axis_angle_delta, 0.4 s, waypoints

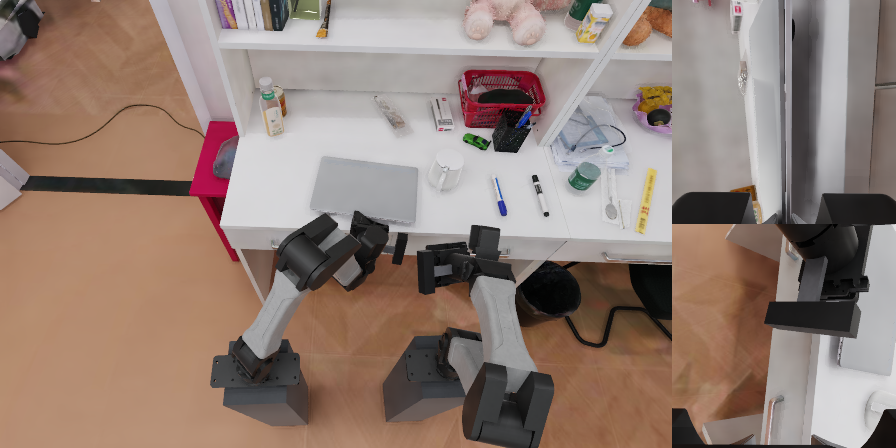R 240 -242 84, 53 33 -78, 82 3 57, 46. L 408 -30 29, 92 -20 -32, -31 8 -95, 9. Camera -170 47 959, 51 -2 -86, -3 -100 0

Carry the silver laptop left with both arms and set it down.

right position: 0.0 0.3 -0.2; rotation: 0.00 -0.64 0.77 1.3; gripper: 4.6
left position: -0.2 0.5 1.2; rotation: 0.02 -0.82 0.57 1.9; gripper: 0.0
